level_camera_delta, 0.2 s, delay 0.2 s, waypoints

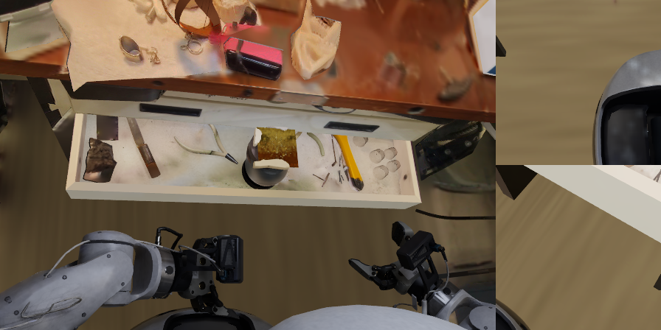R 435 747 129, -52 46 72, 81 -1 59, 120. L 165 753 54, 90 44 1, 2 -2 -100, 120. Camera 854, 22 92 33, 97 -24 0

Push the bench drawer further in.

done
